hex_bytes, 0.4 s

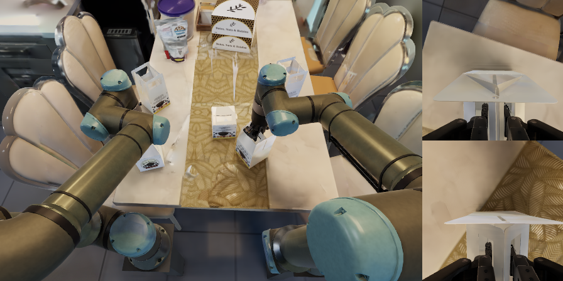R 161 793 517, 0 100 0, -85 0 -53, 20. L -273 795 503, 0 100 0, -25 0 97, 20. Camera 942, -1 85 53, 100 2 0

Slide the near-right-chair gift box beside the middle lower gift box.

80080087D800800800C5F7FF801881800800800C44
